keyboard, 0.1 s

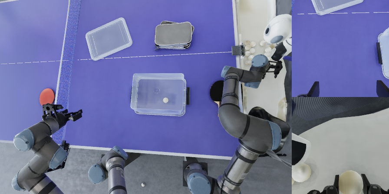R 616 1235 397, 49 87 6, -25 21 -95, 39. L -566 786 94, 2 88 47, 100 0 -5, 88. Camera 1943, -20 96 19, 98 20 0

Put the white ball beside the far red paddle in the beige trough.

R> d3 f5 x1
